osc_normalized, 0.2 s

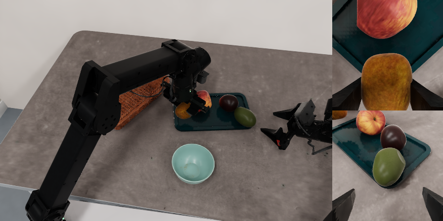R 384 -263 70, 48 72 -50, 83 -56 -1, 81. L 400 8 69, 12 -11 -99, -57 -82 2, 48. Camera -135 -2 722, 62 8 -78, 13 -99 0

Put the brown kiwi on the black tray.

[0.000, 0.000, 0.000, 0.000, 0.000, 0.000, -0.85, 0.006, -0.027, -0.122, 0.000, 0.000, 0.000, 0.88]
